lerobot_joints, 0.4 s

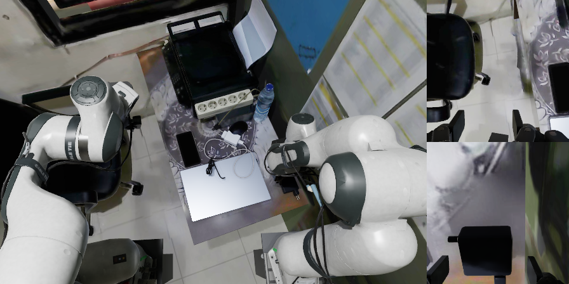R joints 1 4 -5 -161 -10 145 -6, 269 -340 42, -34 -8 -94, 19 -98 2, 89. L joints 9 -37 -18 -152 -3 127 -12, 401 261 326, 21 12 -97, 11 -99 -10, 57. Camera 12 -12 1135, 38 -2 -93, -6 -100 0
{"right_j1.pos": 1.3, "right_j2.pos": 3.9, "right_j3.pos": -4.8, "right_j4.pos": -161.2, "right_j5.pos": -9.5, "right_j6.pos": 145.3, "right_j7.pos": -6.2, "right_grip.pos": 99, "left_j1.pos": 8.7, "left_j2.pos": -36.8, "left_j3.pos": -18.5, "left_j4.pos": -151.9, "left_j5.pos": -3.3, "left_j6.pos": 127.4, "left_j7.pos": -11.8, "left_grip.pos": 64}

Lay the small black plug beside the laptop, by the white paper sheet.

{"right_j1.pos": 2.3, "right_j2.pos": -9.3, "right_j3.pos": -4.5, "right_j4.pos": -160.9, "right_j5.pos": -6.7, "right_j6.pos": 133.2, "right_j7.pos": -8.3, "right_grip.pos": 100, "left_j1.pos": 11.4, "left_j2.pos": -22.9, "left_j3.pos": -27.2, "left_j4.pos": -142.9, "left_j5.pos": -1.2, "left_j6.pos": 125.1, "left_j7.pos": -23.3, "left_grip.pos": 64}
